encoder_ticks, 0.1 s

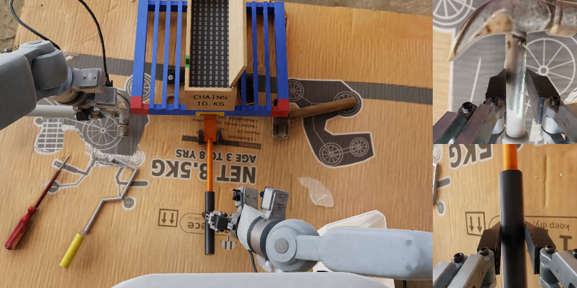R joints -36 53 -68 94 108 11 23, 241 26 48, 27 51 -81, -8 -83 -55, 23. L joints -3 -54 93 -55 -32 5 35, 485 274 48, 4 -17 -99, -100 2 -4, 19. Camera 107 12 1219, 25 0 -97, -1 -100 0
1643,2647,1270,3117,3279,2169,2312,23,2015,1430,3103,1425,1688,2102,2450,19

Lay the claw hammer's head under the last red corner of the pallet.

1639,2643,1264,3106,3280,2166,2320,0,2021,1414,3099,1419,1683,2120,2442,0
